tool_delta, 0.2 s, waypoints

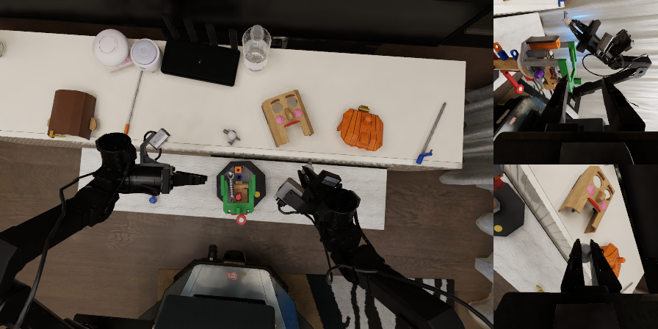R 131 716 17, -24 66 71, 53 -52 66, 9. L -98 659 -2, 98 17 -4, 17 -98 -11, 44. Camera 870, -1 100 5, 100 1 0

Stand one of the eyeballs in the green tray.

R572476462509520523491 L500500500500500500501
